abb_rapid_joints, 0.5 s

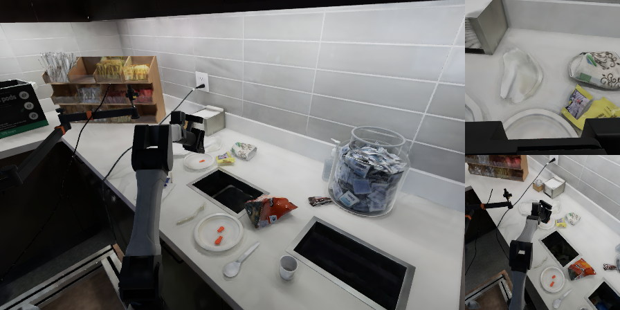R joints 48 141 120 -15 28 17, 478 426 67, 82 22 -53, 27 -96 2, 30. Camera -54 -352 575, 60 63 -49, 72 -69 -2
MoveAbsJ [47.7,140.9,120.0,-15.2,27.5,17.4], vmax, fine, tool0;
g_MoveTo 29.8;

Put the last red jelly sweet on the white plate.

MoveAbsJ [47.7,148.3,120.2,-7.1,27.5,17.4], vmax, fine, tool0;
g_MoveTo 35.3;
